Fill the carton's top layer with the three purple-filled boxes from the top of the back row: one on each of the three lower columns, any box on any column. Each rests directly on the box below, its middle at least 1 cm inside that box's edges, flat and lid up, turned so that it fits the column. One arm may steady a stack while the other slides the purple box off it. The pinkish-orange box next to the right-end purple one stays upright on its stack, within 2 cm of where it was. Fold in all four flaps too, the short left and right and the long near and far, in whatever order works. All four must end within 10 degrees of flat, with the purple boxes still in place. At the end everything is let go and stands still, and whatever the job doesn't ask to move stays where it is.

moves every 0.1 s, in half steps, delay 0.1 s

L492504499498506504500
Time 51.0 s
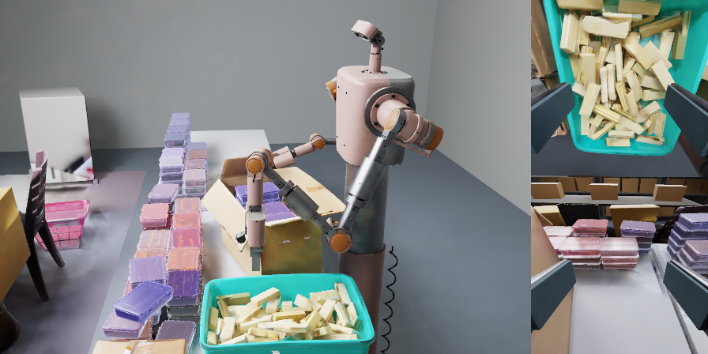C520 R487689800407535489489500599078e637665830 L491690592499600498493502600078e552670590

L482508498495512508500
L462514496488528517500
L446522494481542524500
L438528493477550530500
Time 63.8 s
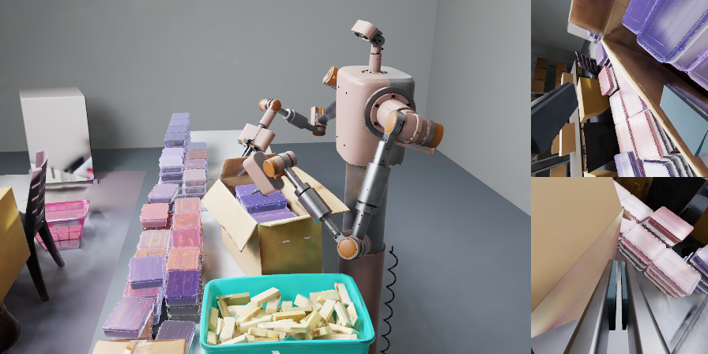C520 R471671772459571443414492551000e553659861 L477664684449552568563577488071e561674587

R456444425518444480500 L414528416527454473500e525510497
R460448421518446480500 L416540419527456473500e522508498
R491478419511466487500 L416550419525456474500
R517504413503486494500 L416554419527456473500
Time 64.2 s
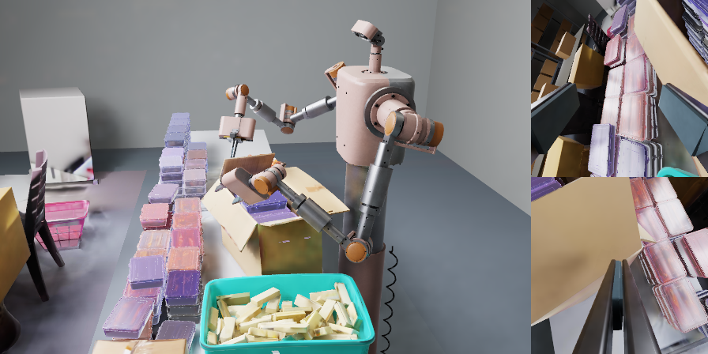C520 R464662756489581442402500518000e523654845 L459671667438551560575562525070e565677588

R535536419e500534446 L416550419527456473494
R534552425e513542451 L414548416527456473494
R526554446 L410540416527454473500
R516550465 L407534414527452473500e460484518
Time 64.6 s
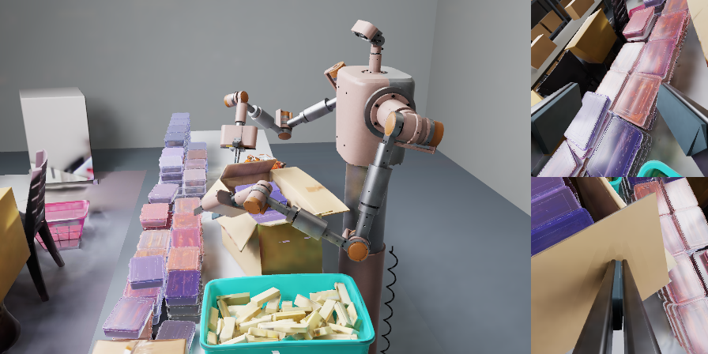C520 R471672743491581443401501516000e521658836 L442681650431553549571537559065e563677593

R508544481 L407524414527452473500e447474508
R507542487 L407520412527454473500
R505538490 L416516423525460476500
R505538492 L427512434520464478500
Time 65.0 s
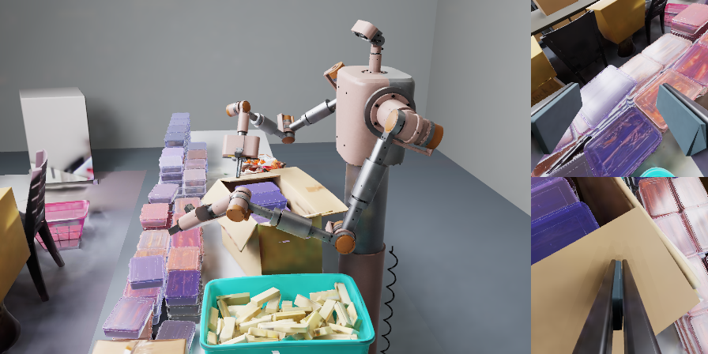C520 R472679740491581442401501516000e524661834 L423685633427558537551511585065e554672596

R502522496 L450506456514476485500e458472502
R502508500 L470500477507488493500e475482493
L489500493
L496502496
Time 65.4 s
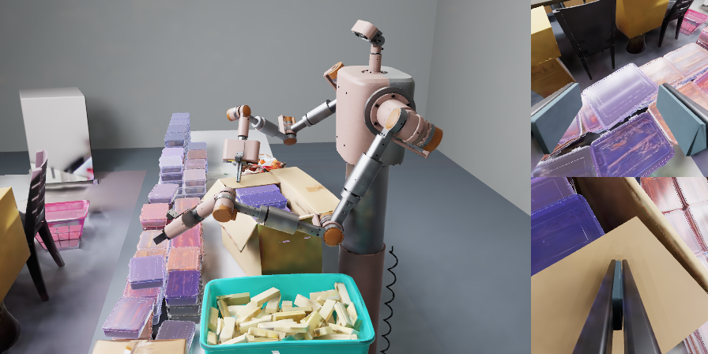C520 R472682739491581442401501516000e526663834 L416686627428562532542501591065e547668598

hold
hold
R502486500
R502472500
R474460521500514504514
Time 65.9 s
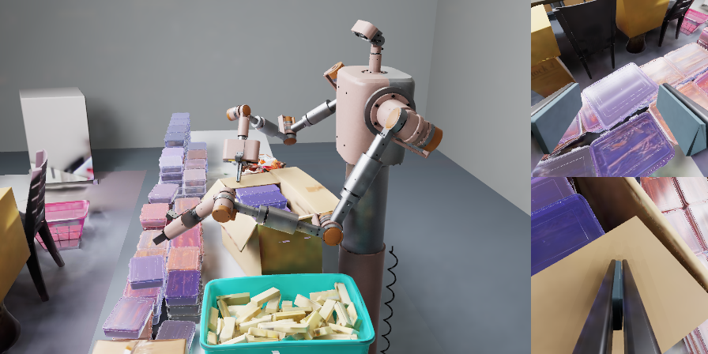C520 R472680739492582443401501516000e525662835 L416686627428562532542501591065e547668598

R447452541497526506509
R420464568495540508512
R405478584493550509510
R400498590493552509516
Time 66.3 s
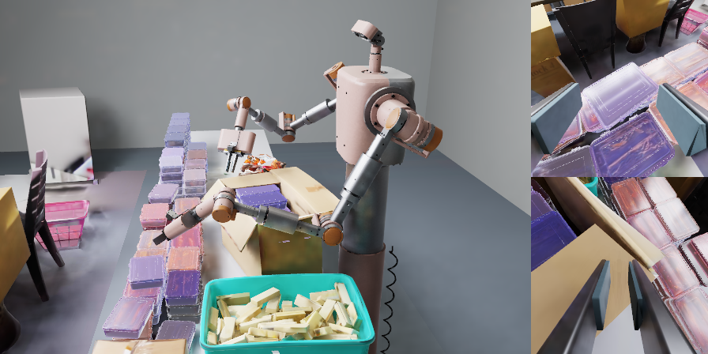C520 R458673751473579445409498542019e526660839 L416686627428562532542501591065e547668598

R400512590493550509512
R409530583495546510514
R415544577495544508510
R418560572495542508513
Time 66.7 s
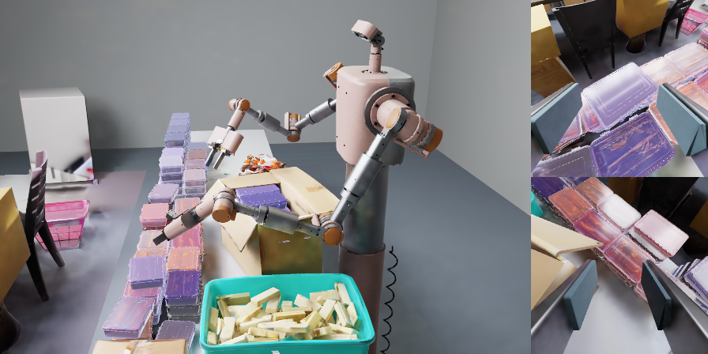C520 R438677767450574454429495570042e532662844 L416686627428562532542501591065e547668598

R420570572495542508510
R420572572495542506513
R418570570493540505510e517526470
R414564573493542507505e506524460
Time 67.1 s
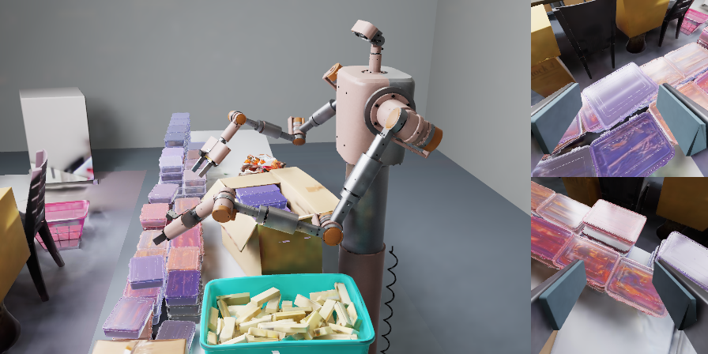C520 R420691782434569469453495588061e537666841 L416686627428562532542501591065e547668598

R409560577493546507500
R407552577495546508500
R403546578493546507500
R410536571493542507500
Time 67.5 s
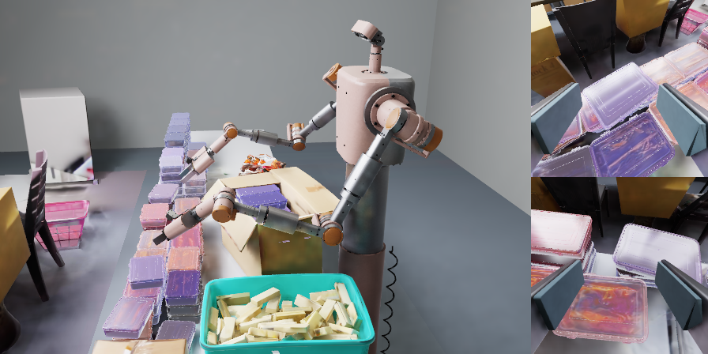C520 R400701799424564491486498599063e534669833 L416686627428562532542501591065e547668598

R419532566495540506500
R443520542498526504500
R466510520500514502500
R487506509500506502500
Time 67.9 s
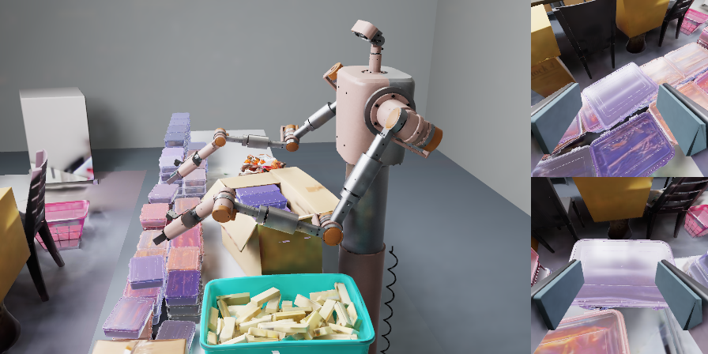C520 R388706809421561505507501600063e528667825 L416686627428562532542501591065e547668598

R496502502
hold
hold
hold
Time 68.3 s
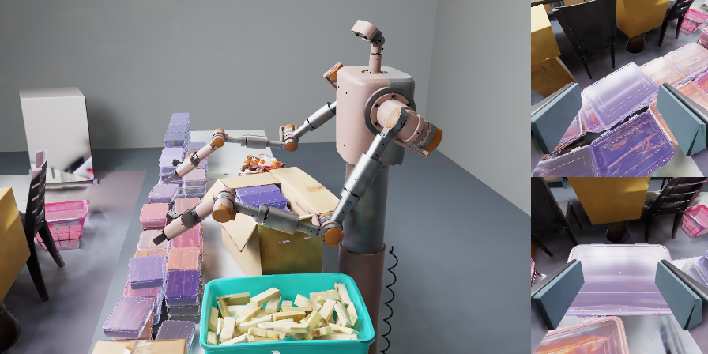C520 R387706809421561506508500600063e526666824 L416686627428562532542501591065e547668598

R490510501
R479520504
R467532505
R462538502
R474534501
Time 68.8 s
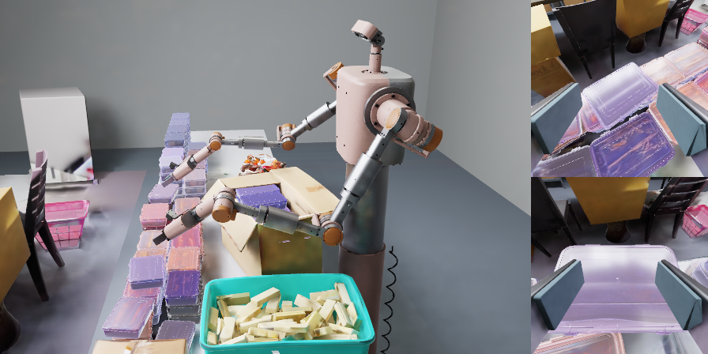C520 R382712811421561506508500600063e523665822 L416686627428562532542501591065e547668598

R488524501
R496520500
R500522498
R500522500
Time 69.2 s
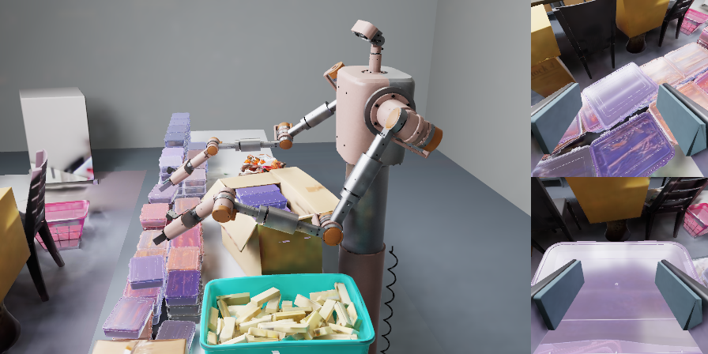C520 R380716811421560506508501600063e521663820 L416686627428562532542501591065e547668598

R500522500
R498514516
R499510532
R501508546
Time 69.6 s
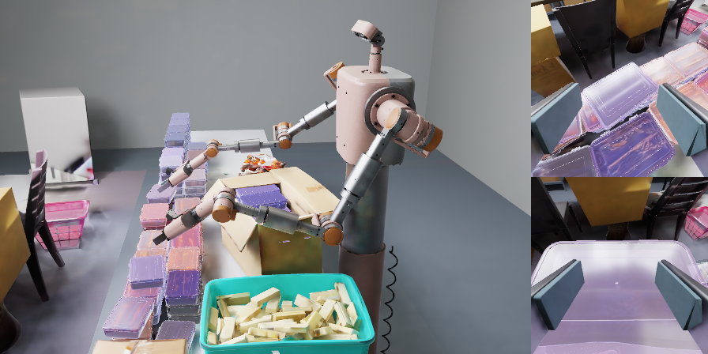C520 R378716811419559504506501600063e520662820 L416686627428562532542501591065e547668598

R502508555
R506510555
R511510549
R509496529
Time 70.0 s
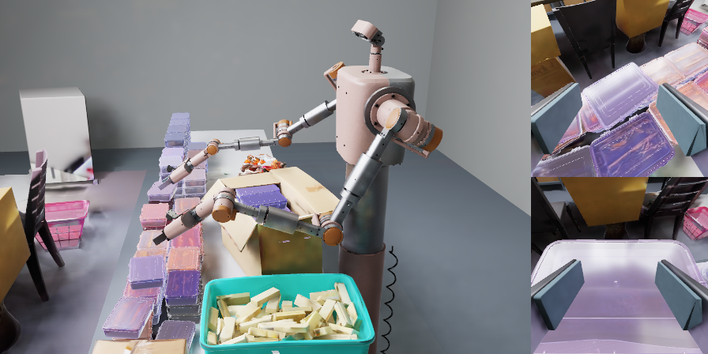C520 R378716821419559505507501600063e520661824 L416686627428562532542501591065e547668598

R507484513
R506476503
R504470500
R520462500
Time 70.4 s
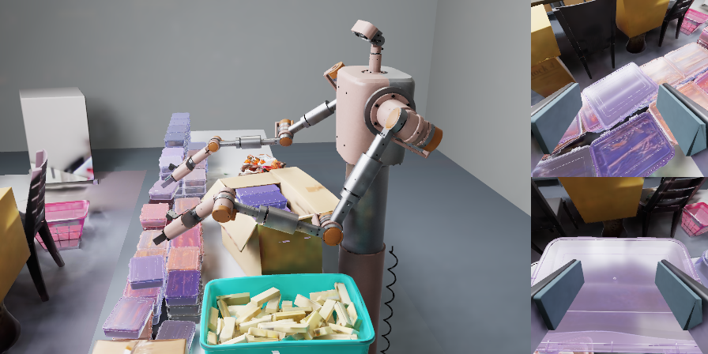C520 R380714823421561505507501600063e523662828 L416686627428562532542501591065e547668598

R536458500
R538464500
R532472499
R518488500
